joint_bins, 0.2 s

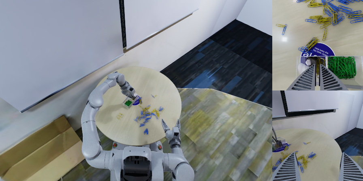R joints -142 5 8 -166 4 -23 8, 363 -256 165, 94 1 -34, 0 -100 -1, 119. L joints -24 20 121 -48 -32 -17 -61, 636 66 58, 5 -30 -95, -82 54 -21, 9. Camera -142 0 1317, 56 2 -83, 4 -100 0

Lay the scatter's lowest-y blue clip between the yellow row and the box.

167 118 137 118 132 66 133 157 116 135 128 110 126 137 126 22
